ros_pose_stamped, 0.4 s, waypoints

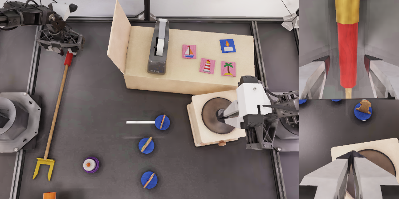R -39 -190 251, 0 57 -82, 100 1 1, 0. L 261 295 29, -5 1 -100, -12 -99 -1, 42. Camera -161 4 795, 30 -1 -95, 0 -100 1
right_pose: {position: {x: -0.0389, y: -0.1905, z: 0.2508}, orientation: {x: -0.672, y: -0.678, z: -0.214, w: 0.209}}
right_gripper: {position: 0.0000}
left_pose: {position: {x: 0.2608, y: 0.2955, z: 0.0295}, orientation: {x: -0.998, y: 0.059, z: 0.026, w: 0.006}}
left_gripper: {position: 0.0424}

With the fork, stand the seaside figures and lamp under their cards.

right_pose: {position: {x: -0.0390, y: -0.1905, z: 0.2508}, orientation: {x: -0.671, y: -0.678, z: -0.214, w: 0.208}}
left_pose: {position: {x: 0.2690, y: 0.2927, z: 0.0188}, orientation: {x: -0.998, y: 0.063, z: 0.020, w: 0.004}}
left_gripper: {position: 0.0431}
